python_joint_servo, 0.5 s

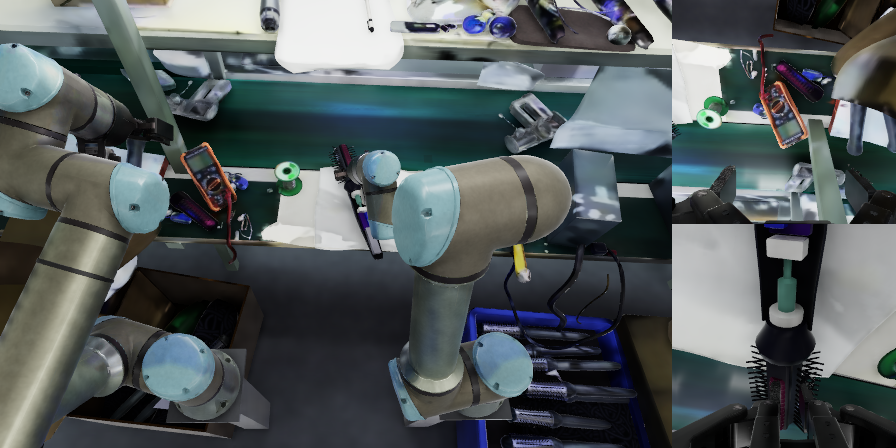R joints 102 -70 127 -186 -88 -3, 557 -42 102, 60 17 -79, -28 96 0, 18. L joints 73 -127 113 -104 -83 -14, 370 371 436, 50 0 -87, 0 100 0, 88. Camera -160 17 1016, 51 -1 -86, -1 -100 1
right.servo_j([1.773, -1.217, 2.222, -3.251, -1.533, -0.048])
right.gripper.move(0.018)
left.servo_j([1.281, -2.224, 1.965, -1.823, -1.440, -0.245])
left.gripper.move(0.088)

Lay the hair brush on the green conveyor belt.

right.servo_j([1.766, -1.244, 2.255, -3.255, -1.530, -0.055])
right.gripper.move(0.088)
